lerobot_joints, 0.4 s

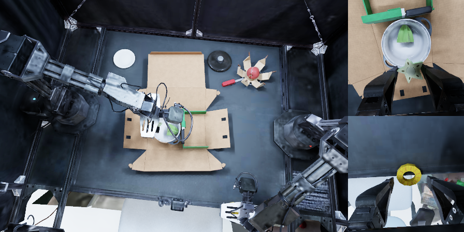R joints 52 19 13 -1 59 143, -316 -215 25, 3 -2 -100, -1 -100 2, 61. L joints -6 -1 25 2 55 -9, -43 110 110, -1 -18 -98, -100 1 1, 44. Camera -243 30 897, 29 2 -96, 10 -99 1
{"right_j1.pos": 52.3, "right_j2.pos": 18.8, "right_j3.pos": 13.4, "right_j4.pos": -1.0, "right_j5.pos": 58.6, "right_j6.pos": 143.3, "right_grip.pos": 95, "left_j1.pos": -6.4, "left_j2.pos": -1.3, "left_j3.pos": 25.1, "left_j4.pos": 1.5, "left_j5.pos": 55.3, "left_j6.pos": -8.6, "left_grip.pos": 69}

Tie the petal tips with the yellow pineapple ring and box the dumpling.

{"right_j1.pos": 52.2, "right_j2.pos": 20.5, "right_j3.pos": 13.8, "right_j4.pos": -1.0, "right_j5.pos": 56.6, "right_j6.pos": 143.4, "right_grip.pos": 96, "left_j1.pos": -6.8, "left_j2.pos": -1.5, "left_j3.pos": 24.7, "left_j4.pos": 1.8, "left_j5.pos": 55.3, "left_j6.pos": -8.6, "left_grip.pos": 1}
